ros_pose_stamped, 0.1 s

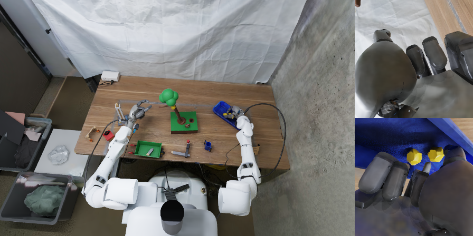R 699 -327 30, 16 41 -90, -86 51 8, 37, tips -31 -143 235, -29 -189 237, -7 -141 131, 15 -145 126, 32 -145 125. L 618 236 200, 46 -89 1, 81 42 -40, 52, tips -52 131 239, -52 193 240, -17 134 146, 1 139 144, 16 149 121. Camera -128 5 1299, 51 3 -86, 8 -100 2
right_pose: {position: {x: 0.6993, y: -0.3271, z: 0.0301}, orientation: {x: -0.473, y: 0.851, z: 0.145, w: 0.175}}
right_gripper: {position: 0.0367}
right_thumb: {thumb_x: -0.0314, thumb_y: -0.1433, thumb_z: 0.2354}
right_index: {index_x: -0.0287, index_y: -0.1888, index_z: 0.2367}
right_middle: {middle_x: -0.0068, middle_y: -0.1410, middle_z: 0.1314}
right_ring: {ring_x: 0.0152, ring_y: -0.1450, ring_z: 0.1262}
right_little: {little_x: 0.0316, little_y: -0.1445, little_z: 0.1249}
left_pose: {position: {x: 0.6178, y: 0.2360, z: 0.2001}, orientation: {x: 0.235, y: 0.665, z: -0.485, w: 0.517}}
left_gripper: {position: 0.0520}
left_thumb: {thumb_x: -0.0523, thumb_y: 0.1312, thumb_z: 0.2394}
left_index: {index_x: -0.0523, index_y: 0.1933, index_z: 0.2396}
left_middle: {middle_x: -0.0175, middle_y: 0.1344, middle_z: 0.1459}
left_ring: {ring_x: 0.0013, ring_y: 0.1387, ring_z: 0.1436}
left_little: {little_x: 0.0163, little_y: 0.1492, little_z: 0.1211}

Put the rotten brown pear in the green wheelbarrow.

right_pose: {position: {x: 0.6994, y: -0.3263, z: 0.0380}, orientation: {x: -0.473, y: 0.851, z: 0.146, w: 0.175}}
right_gripper: {position: 0.0410}
left_pose: {position: {x: 0.5816, y: 0.2233, z: 0.1934}, orientation: {x: 0.248, y: 0.682, z: -0.466, w: 0.506}}
left_gripper: {position: 0.0512}
